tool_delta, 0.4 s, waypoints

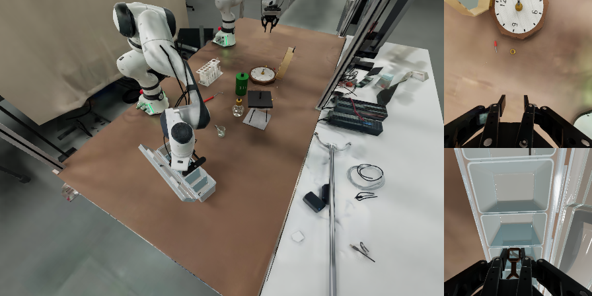R -212 767 448, -21 95 23, -73 0 -68, 30. L 355 627 1569, 0 100 -1, -99 0 14, 38. Camera 857, -1 82 57, 100 2 0

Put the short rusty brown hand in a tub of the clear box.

R504501509500500500475 L500500500500500500499
